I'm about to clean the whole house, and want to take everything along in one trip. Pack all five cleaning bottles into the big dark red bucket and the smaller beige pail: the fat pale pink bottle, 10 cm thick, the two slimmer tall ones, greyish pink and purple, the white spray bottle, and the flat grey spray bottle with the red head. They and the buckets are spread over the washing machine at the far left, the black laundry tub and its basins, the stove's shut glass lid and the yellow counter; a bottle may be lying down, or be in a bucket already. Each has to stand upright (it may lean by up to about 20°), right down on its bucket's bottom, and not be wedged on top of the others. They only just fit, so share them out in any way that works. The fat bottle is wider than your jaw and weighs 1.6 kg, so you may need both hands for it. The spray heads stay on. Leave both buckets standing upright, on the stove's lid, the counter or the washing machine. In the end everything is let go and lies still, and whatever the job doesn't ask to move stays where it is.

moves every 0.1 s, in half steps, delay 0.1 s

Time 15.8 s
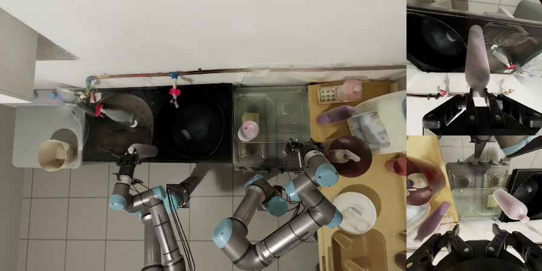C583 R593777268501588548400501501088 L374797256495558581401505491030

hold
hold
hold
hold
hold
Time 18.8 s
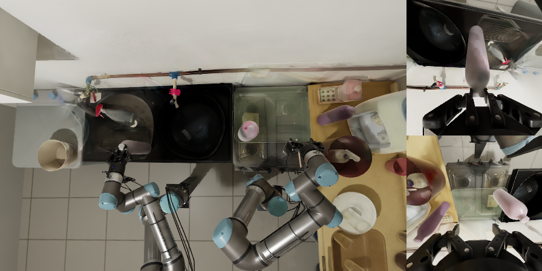C583 R593777268501588548400501501088 L365780261490558581401504485029

L311366583498468500490
L281366584498466500490
L324400564500472500490
L302406561500470500490
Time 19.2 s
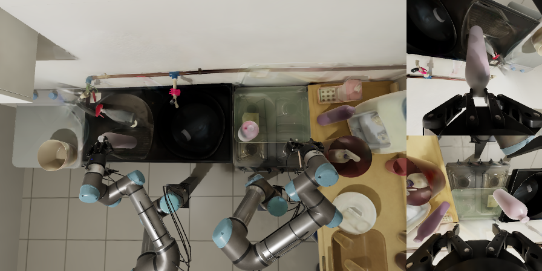C583 R593777268501588548400501501088 L344764271480559579404504473029

L277414557498468500490
L237416555498464500490
L282436540498472500490
L258446532498470500490
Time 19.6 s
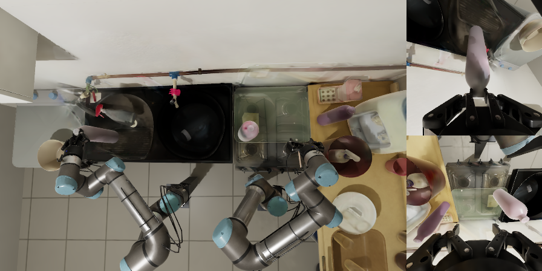C583 R593777268501588548400501501088 L319752278470559575408504461029

L237460517498468500490
L286472510498474500490
L257482498498472500490
L238494481498470500490
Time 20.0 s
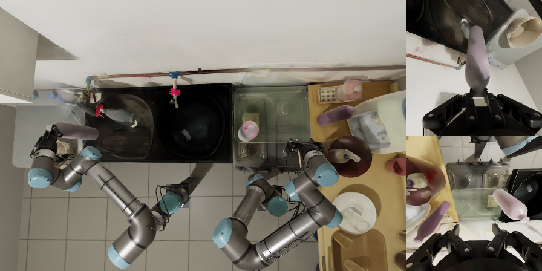C583 R593777268501588548400501501088 L290747281461559571414503450029

L288500480500476500490
L265510463500472500490
L254524446498470498490
L302522453498476498490
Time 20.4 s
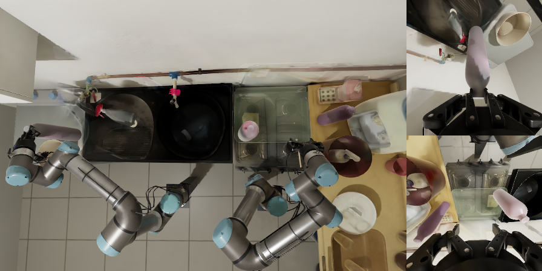C583 R593777268501588548400501501088 L262746279454559566420503440029

L287534436498474498490
L287544424498474498490
L278554408500474500490
L281562396500474500490
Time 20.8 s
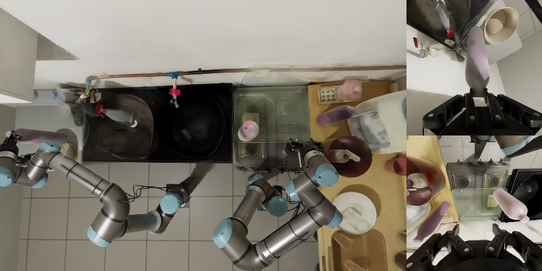C583 R593777268501588548400501501088 L236749273447560560427503432029

L301564395500474500490
L329562401498478500490
L364554415498482500490
L404542434498486500490
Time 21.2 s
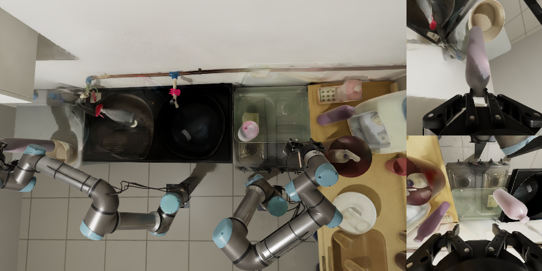C583 R593777268501588548400501501088 L212756261441560554434503425029

L439528456500492500490
L466516474
L483510485
L491504493
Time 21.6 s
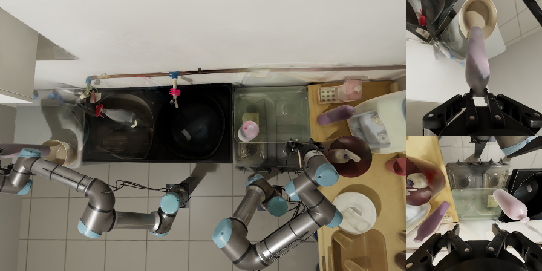C583 R593777268501588548400501501087 L203760255439560551437503422029

L496502496
L498502496
L498500498
hold
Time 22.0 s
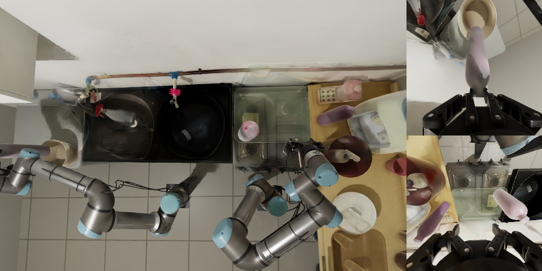C583 R593777268501588548400501501088 L202761254439560551438503422029

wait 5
L502502502
L504504502
L504506502
L504506502
L506502502
L506500502
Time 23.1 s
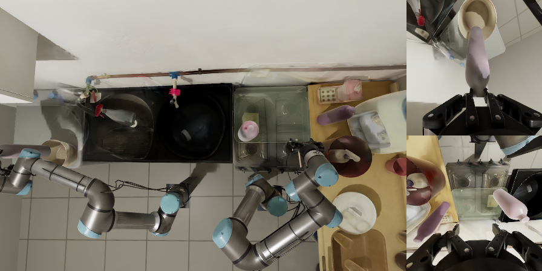C583 R593777268501588548400501501088 L202762254439560551438503422029

L506502502
L506502500498500502490
L506502500
L506502500
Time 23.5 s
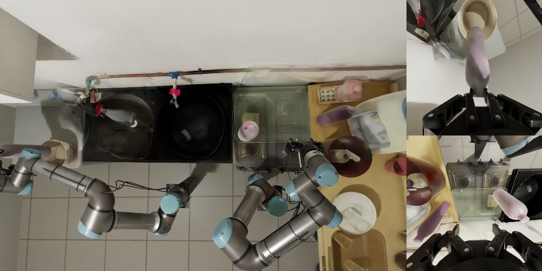C583 R593777268501588548400501501088 L202763254439560551438503422029

L506502500
L506502502
L506502502
L506502502
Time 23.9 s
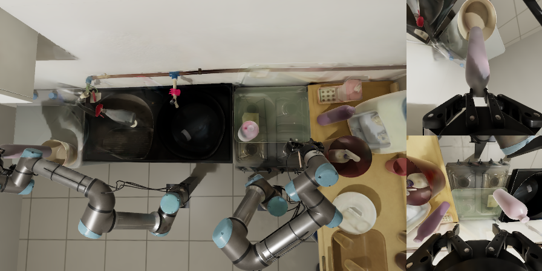C583 R593777268501588548400501501088 L203764254438560551438502422029

L506502502
L506502500
L506502500
L506502500
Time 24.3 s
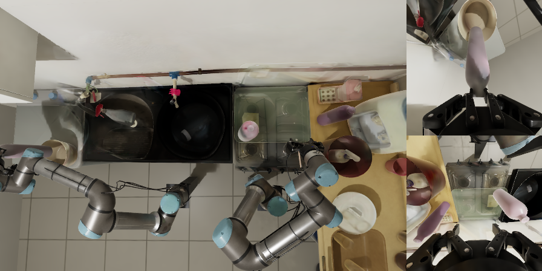C583 R593777268501588548400501501088 L203765254438560551438502422029

L506502502500500502490
L506502502
L506502502
L506502502
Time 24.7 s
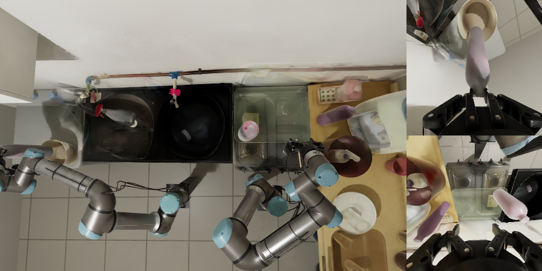C583 R593777268501588548400501501088 L204766254438560551438502422029

L504502500498500502490
L504502500
L504502500
L504502500
